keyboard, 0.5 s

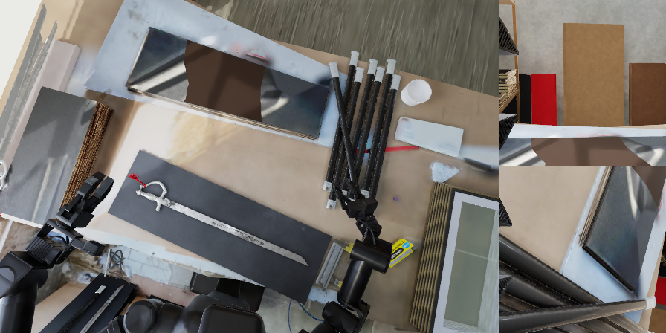R 414 1088 55, -21 58 79, 97 1 25, 45. L -454 767 55, 48 18 86, -7 98 -17, 54. Camera 1190, 0 99 12, 100 0 0

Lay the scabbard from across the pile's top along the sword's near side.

R> d74 f11 w9 k1 e6
